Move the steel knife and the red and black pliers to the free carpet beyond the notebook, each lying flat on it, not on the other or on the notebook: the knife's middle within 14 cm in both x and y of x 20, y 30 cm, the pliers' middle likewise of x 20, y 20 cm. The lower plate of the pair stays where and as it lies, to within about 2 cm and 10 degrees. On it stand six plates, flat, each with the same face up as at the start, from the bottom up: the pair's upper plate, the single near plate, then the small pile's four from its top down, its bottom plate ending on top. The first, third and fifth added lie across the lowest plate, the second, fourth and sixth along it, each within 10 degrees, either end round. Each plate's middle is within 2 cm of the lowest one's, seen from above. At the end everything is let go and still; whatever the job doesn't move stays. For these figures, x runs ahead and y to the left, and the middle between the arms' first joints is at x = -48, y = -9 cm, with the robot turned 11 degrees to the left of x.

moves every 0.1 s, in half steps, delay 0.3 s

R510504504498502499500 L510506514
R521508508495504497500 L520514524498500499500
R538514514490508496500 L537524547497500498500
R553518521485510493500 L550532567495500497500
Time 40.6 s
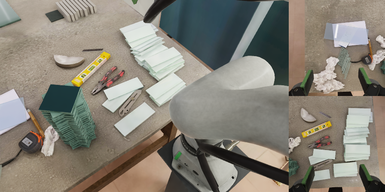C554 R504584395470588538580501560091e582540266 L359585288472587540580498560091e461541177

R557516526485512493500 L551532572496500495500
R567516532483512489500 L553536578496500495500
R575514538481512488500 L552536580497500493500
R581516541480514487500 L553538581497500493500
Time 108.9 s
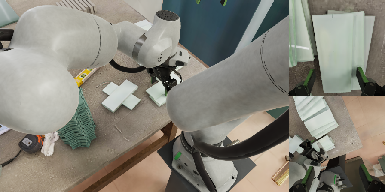C554 R559603417486599493597515517091e562515303 L519677384500600501564500423085e452566295

L496496495
L496496495
L498496496
L498496496
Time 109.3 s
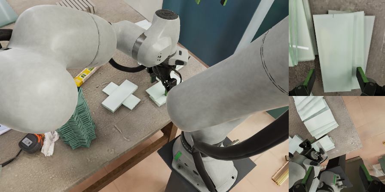C554 R559603417486599493597515517091e562515303 L519677383500600500564500423085e452566296

L498496496
L498496496499500502460
L498498496499500502460
L499500497500500500460
L501500498500500500460
L501502498500500500460
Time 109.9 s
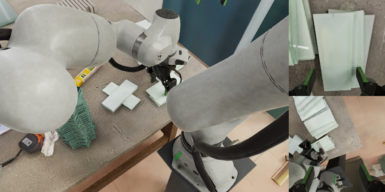C554 R559603417486599493597515517091e562515303 L519677383500600500564500423076e451566295

L501502498500500500460
L501502498500500500460
hold
hold
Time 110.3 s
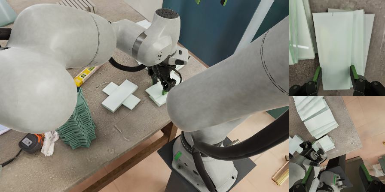C554 R559603417486599493597515517091e562515303 L519677383500600499564500423061e451565295

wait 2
L501484498
L501468498
L492438497500506500490
L484412499500512500490
L464424497500526500490
L446446492498538499490
L432474488498546499490
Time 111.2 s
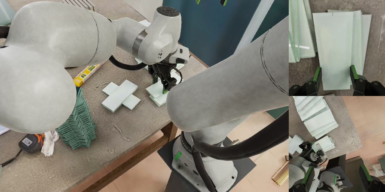C554 R559603417486599493597515517091e562515303 L519672383499600500562501421061e451562294

L426492489497550498490
L429496493499552497490
L434496496502552497490
L437492496502552497490
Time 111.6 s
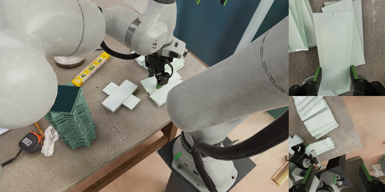C554 R559603417486599493597515517091e562515303 L510666382498600499543500410061e446556293

L439490495502552497490
L438486497502552497490
L437486498504552498490
L436486500504552498490
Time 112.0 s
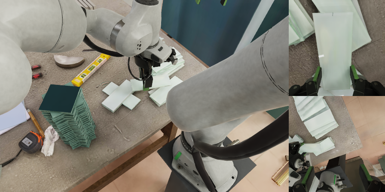C554 R559603417486599493597515517091e562515303 L500667381498600498516499401061e439552293

L436488497504552498490
L437488498503552495490
L437488498503552495490
L436488500505552496490
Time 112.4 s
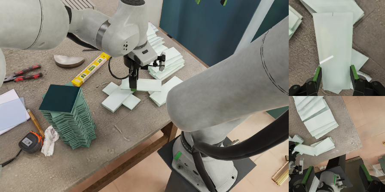C554 R559603417486599493597515517091e562515303 L490666380498600498488498401061e432549292

L435490502504552498490
L445506501504544498490
L457518504504536498490
L473522505504524498490
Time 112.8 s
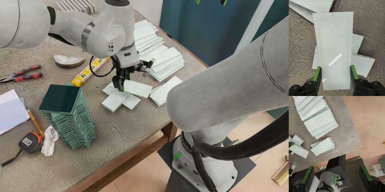C554 R559603417486599493597515517091e562515303 L481667379499600498464498407061e426547291

L486524508505516496490
L494522510505510496490
L496522514503508495490
L497520517503506495490
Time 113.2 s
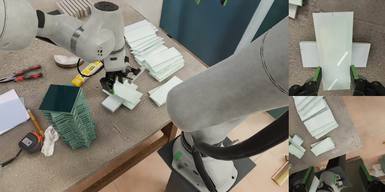C554 R559603417486599493597515517091e562515303 L474670378498600498446498416061e422546290

L496522521503504495490
L498522522503502495490
L498520522
L498516522
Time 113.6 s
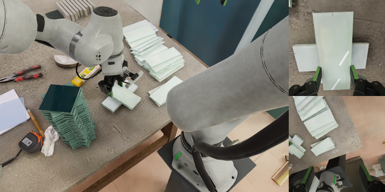C554 R559603417486599493597515517091e562515303 L473672377498600499443498418061e422546290

L497514524505502496490
L497512524
L497512524
L498510522
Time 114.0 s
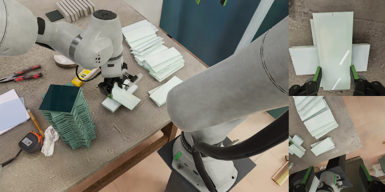C554 R559603417486599493597515517091e562515303 L473675376499600498442498419061e421547291

L498508522
L498506522
L498504522
L497504520
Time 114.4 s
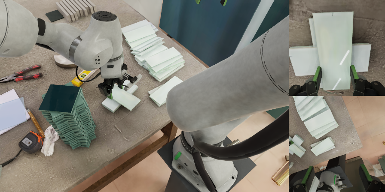C554 R559603417486599493597515517091e562515303 L472676377499600499441498419061e421548292

L499502516
L501502513
L504500509
L504500505
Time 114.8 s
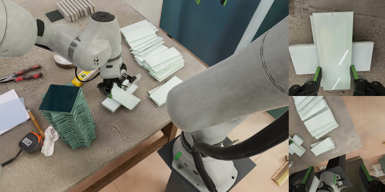C554 R559603417486599493597515517091e562515303 L472676378500600500441500419061e420548292

L504498500
L506498499
L504498498
L504498498
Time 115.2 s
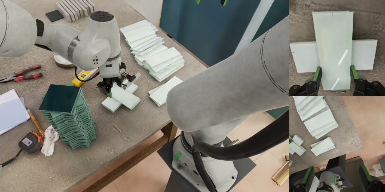C554 R559603417486599493597515517091e562515303 L472677380500600501442501419061e420549292

L504498498
hold
hold
hold
hold
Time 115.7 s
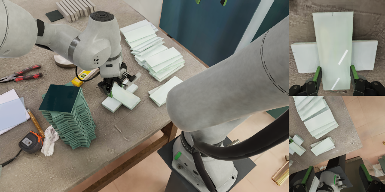C554 R559603417486599493597515517091e562515303 L472676380500600501441501419061e420549292

hold
L497500498499500502521
L498500499499500502521
L498500499500500500521
L500500500500500500515
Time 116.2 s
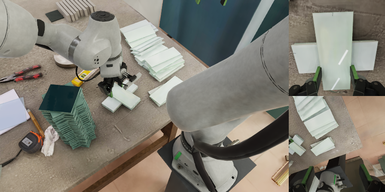C554 R559603417486599493597515517091e562515303 L472676379500600501441501419061e420549292

hold
hold
hold
hold
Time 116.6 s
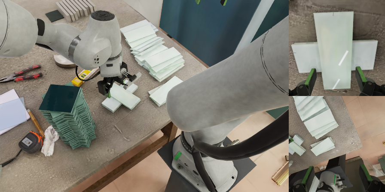C554 R559603417486599493597515517091e562515303 L472676380500600500441500419082e420549292

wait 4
L499484497
L499468497
L512452500500490500494
L521436501500482500494
L538444500500466500494
L554458496498454499500
L568474493498446499500
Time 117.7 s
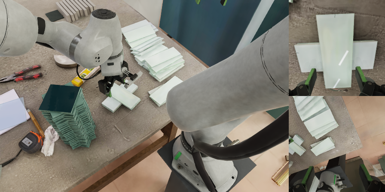C554 R559603417486599493597515517091e562515303 L474673380500600501443500418076e421549292

L574486495497444498500
L571490500498442499500
L570494506498442499500
L570496509498442496500
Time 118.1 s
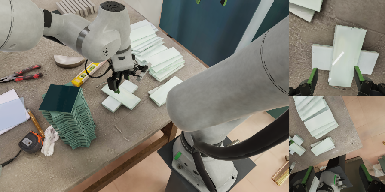C554 R559603417486599493597515517091e562515303 L481669380499600501460501408075e424548291

L572500510498442496500
L574502511498442496500
L574502511498442496500
L575500512498442496500
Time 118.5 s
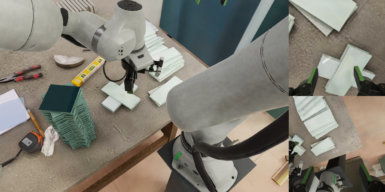C554 R559603417486599493597515517091e562515303 L492668379498600502486501401075e432549292

L575500512498442496500
L575500512498442496500
L575500512498442496500
L577500513498442496500
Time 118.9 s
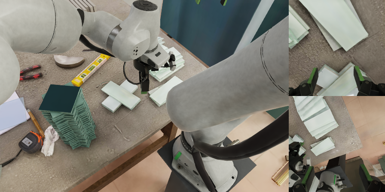C554 R559603417486599493597515517091e562515303 L504668380498600501517502402075e439552293

L577498513498442496500
L577498513498442496500
L579498514499442494500
L569510515499450494500
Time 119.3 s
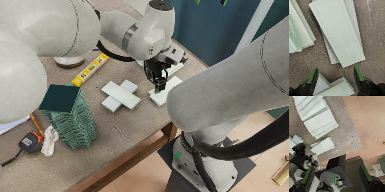C554 R559603417486599493597515517091e562515303 L514668380498600501544502410075e447557293

L558522513498458496500
L539522513498470496500
L526526511498480496500
L517526511499488494500
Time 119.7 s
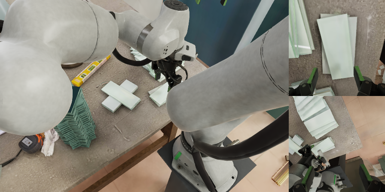C554 R559603417486599493597515517091e562515303 L524669381498600501564502423075e453562293

L511522509499490494500
L511516509499492494500
L514514508500492496500
L515512510500494496500
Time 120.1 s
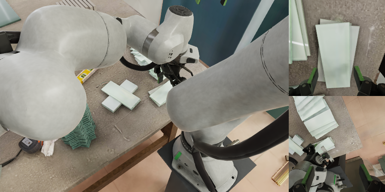C554 R559603417486599493597515517091e562515303 L526673381497600500568502427075e455566294

L516512508501494494500
L515510510501494494500
L515510510501494494500
L514506508501494494500
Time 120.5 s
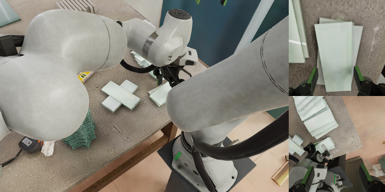C554 R559603417486599493597515517091e562515303 L525676381497600499569501428075e456568295

L514504508501494494500
L514502508503494495500
L513500510503494495500
L513498510502494497500
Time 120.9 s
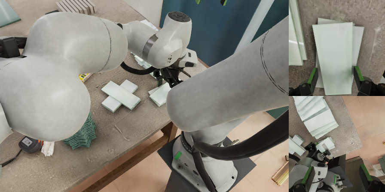C554 R559603417486599493597515517091e562515303 L526678381497600499569501428075e456569295

L514498508500494496500
L514496508500494496500
L512496507500494496500
L510498506
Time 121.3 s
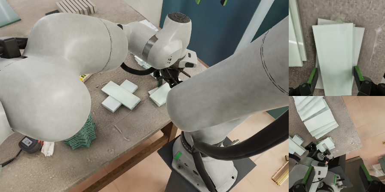C554 R559603417486599493597515517091e562515303 L526679381498600499569501428075e456570295

L508498505
L505500503
hold
hold
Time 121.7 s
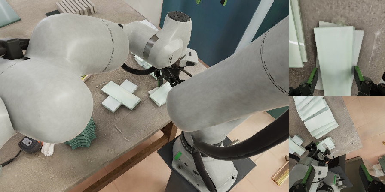C554 R559603417486599493597515517091e562515303 L527678382499600499571500429075e457570295

hold
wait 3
L498500499500500500460
L498500499500500500460
L498500499500500500460
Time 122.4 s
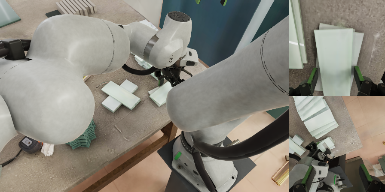C554 R559603417486599493597515517091e562515303 L527678382499600500571500430075e457570295

L498500499500502500460
L498500499500502500460
L498500499500502500460
hold
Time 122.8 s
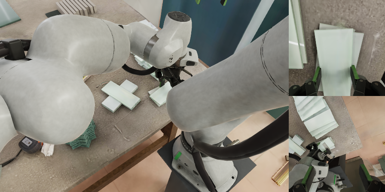C554 R559603417486599493597515517091e562515303 L527678382499600500571500430062e457570295

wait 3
L498482499
L498464499
L488426497
L477392495500500500490
L447400486497496501490
L420424473496494502490
L398454462494494501490
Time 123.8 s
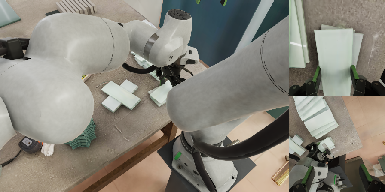C554 R559603417486599493597515517091e562515303 L527673384500600502571501430062e456567294

L414476460494494501490
L417486460496494500490
L418488458497494498490
L412486459497494498490
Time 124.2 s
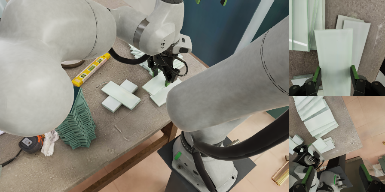C554 R559603417486599493597515517091e562515303 L516665384499600501574502433062e450558292

L426482463
L423480464498496499490
L421478465498494499490
L413480462498494499490
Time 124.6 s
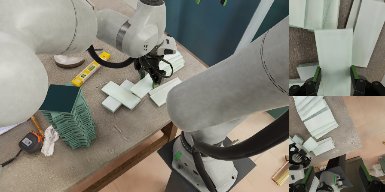C554 R559603417486599493597515517091e562515303 L503666382499600500577501436062e444551291

L427480466
L426490468500496500490
L432500469500496500490
L436506470500496500490
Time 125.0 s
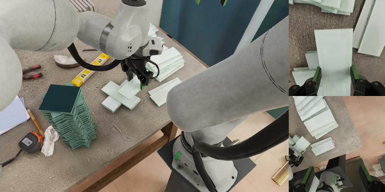C554 R559603417486599493597515517091e562515303 L493666380499600500579501438062e439547289

L450502474
L463506477
L474508481
L480510483500500500490
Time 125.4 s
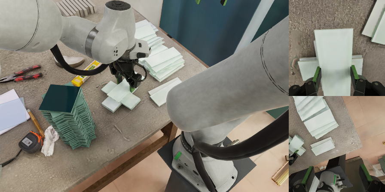C554 R559603417486599493597515517091e562515303 L482669378499600500581500441062e435544287

L483508485
L486506489
L489506491
L490508494
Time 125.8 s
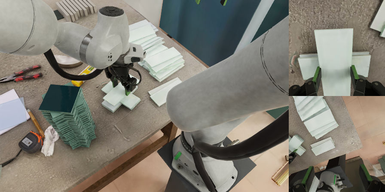C554 R559603417486599493597515517091e562515303 L479672376499600500581500441062e434543287

L492510495
L493510496
L495508497
L497506498
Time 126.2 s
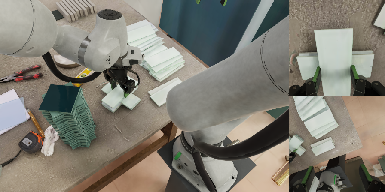C554 R559603417486599493597515517091e562515303 L478674376499600500581500442062e433543287

L497502498
hold
L497498498
L497498498
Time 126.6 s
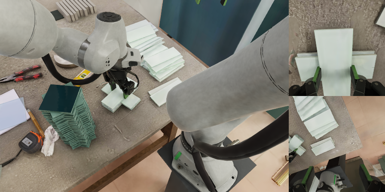C554 R559603417486599493597515517091e562515303 L478675375500600499581500442062e433544288

L497498498
L497498498
L497498498
L498496499
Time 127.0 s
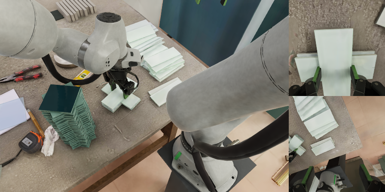C554 R559603417486599493597515517091e562515303 L477675376500600500581500441062e433544288

L498496499
L498496499
L498496499
L498496499
L498496499
L498496499500498500522
L498496499500498500522
L498498499500498500522
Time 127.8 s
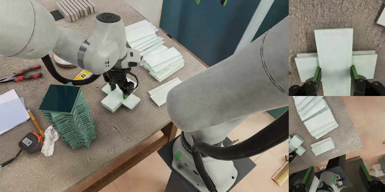C554 R559603417486599493597515517091e562515303 L477675375500600500581500441062e433544288

L499498497500500500516
L500502496
L500504496
L501504498
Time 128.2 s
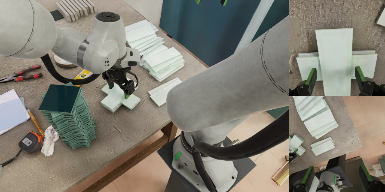C554 R559603417486599493597515517091e562515303 L477674376500600500581500441084e433544288

hold
hold
hold
hold
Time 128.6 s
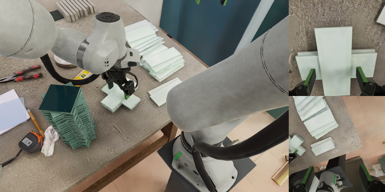C554 R559603417486599493597515517091e562515303 L477675375500600500581500441084e433543287

hold
L502484501
L502468501
L528456504500504500500
L557448503500508500500
L557458500497508501500
L572474502496510502500
L583490507496512502500
L594500512496514502500
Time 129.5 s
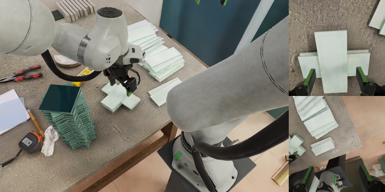C554 R559603417486599493597515517091e562515303 L482669376500600502579501439084e434542286

L579508514497512501500
L583516519497512501500
L585520523496514502500
L593518525496516502500
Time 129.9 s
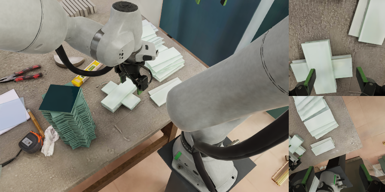C554 R559603417486599493597515517091e562515303 L492666375500600501576501435084e438542285

L577516524498514503500
L580516527498514503500
L583516526498516503500
L592516527498518503500
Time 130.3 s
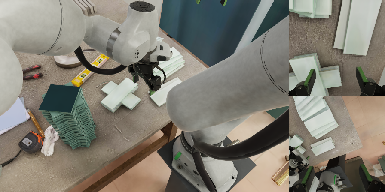C554 R559603417486599493597515517091e562515303 L505666376501600501571500430084e443547288

L577516524500514504500
L575526523500514504500
L568532524500514504500
L563534523498512503500
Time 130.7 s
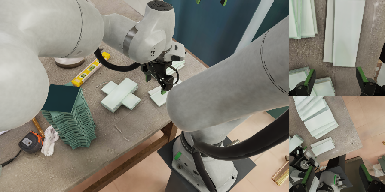C554 R559603417486599493597515517091e562515303 L517667377501600500566499425084e449553290

L547530522499510502500
L529536521501506503500
L515540517500504504500
L509542515
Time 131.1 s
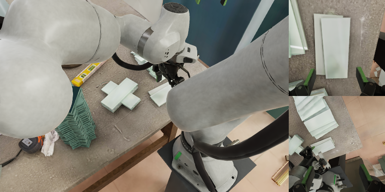C554 R559603417486599493597515517091e562515303 L525669378501600500563499422084e453559292

L509536513
L509534513
L507530511
L504528512
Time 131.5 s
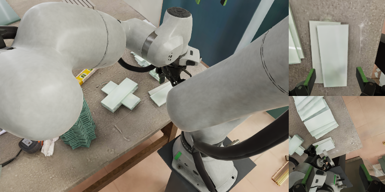C554 R559603417486599493597515517091e562515303 L528673378501600500562499421084e455564293

L504528512
L504526512
L506524513
L506522513
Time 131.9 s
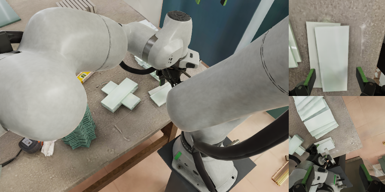C554 R559603417486599493597515517091e562515303 L528676378501600499562498421084e456566294

L505518515503504502500
L505516515503504502500
L505514515503504502500
L503514514
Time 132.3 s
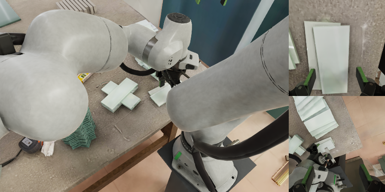C554 R559603417486599493597515517091e562515303 L528678378501600498562498421084e456567294

L503514514
L504514512
L505510508
L504506505
